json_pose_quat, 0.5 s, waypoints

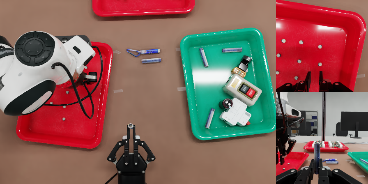R 308 15 109, 100 -1 -1, -1 -100 1, 12. L 453 173 48, 0 0 -100, 2 -100 0, 21. Camera 307 -18 865, 14 2 -99, -2 -100 -2
{"right": {"position": [0.308, 0.015, 0.109], "rotation": [0.005, 0.711, -0.001, 0.703], "gripper": 0.012}, "left": {"position": [0.453, 0.173, 0.048], "rotation": [0.000, 1.000, 0.008, 0.001], "gripper": 0.021}}

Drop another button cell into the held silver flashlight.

{"right": {"rotation": [0.004, 0.711, -0.001, 0.703], "gripper": 0.000}, "left": {"position": [0.462, 0.166, 0.022], "rotation": [0.000, 1.000, -0.006, -0.003], "gripper": 0.020}}
